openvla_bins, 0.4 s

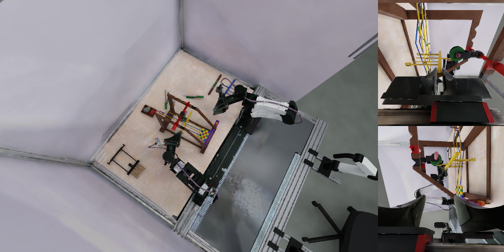R 162 -96 1141, -95 32 6, 13 19 97, 79. L -65 46 1173, 12 -95 30, 2 -30 -95, 12. Camera 1298, 1 -28 -96

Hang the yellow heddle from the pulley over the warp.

128 128 128 128 128 128 230 124 128 134 128 128 128 0
